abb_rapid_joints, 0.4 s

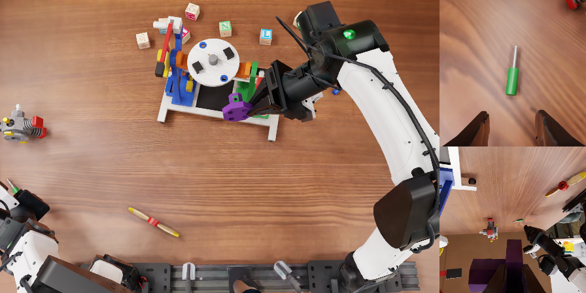R joints 16 106 99 -77 -47 104, 315 -27 231, -14 72 -68, -99 -12 8, 12. L joints 61 70 19 3 11 9, 169 496 59, 49 50 -71, 73 -68 2, 36. Camera 37 35 886, 30 0 -95, -1 -100 -1
T_ROB_R: MoveAbsJ [16.4,106.3,98.7,-76.7,-46.6,104.3], vmax, fine, tool0;
T_ROB_R: g_MoveTo 12.1;
T_ROB_L: MoveAbsJ [61.2,69.6,19.3,3.0,10.7,9.3], vmax, fine, tool0;
T_ROB_L: g_MoveTo 36.3;

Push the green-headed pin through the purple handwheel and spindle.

T_ROB_R: g_MoveTo 0.0;
T_ROB_L: MoveAbsJ [63.7,74.2,19.3,6.8,14.9,15.0], vmax, fine, tool0;
T_ROB_L: g_MoveTo 36.0;
